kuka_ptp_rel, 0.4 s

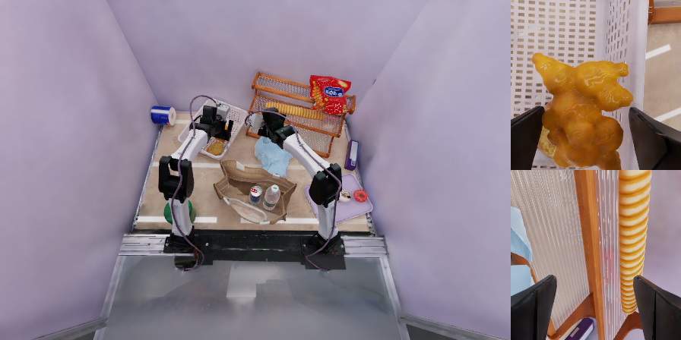R joints 32 123 114 -29 26 -59, 540 -90 206, 82 0 -57, 55 -22 80, 70. L joints -12 118 98 -24 9 6, 531 181 127, 67 -27 -69, -35 -93 3, 75. Camera -108 49 967, 45 -4 -89, 0 -100 5

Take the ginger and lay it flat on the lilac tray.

R: PTP_REL {A1 -3.27, A2 0.65, A3 7.18, A4 -9.85, A5 -11.70, A6 11.27}
R: GRIP(59.9)
L: PTP_REL {A1 -0.41, A2 -6.58, A3 -3.99, A4 -1.36, A5 12.61, A6 9.92}
L: GRIP(36.0)
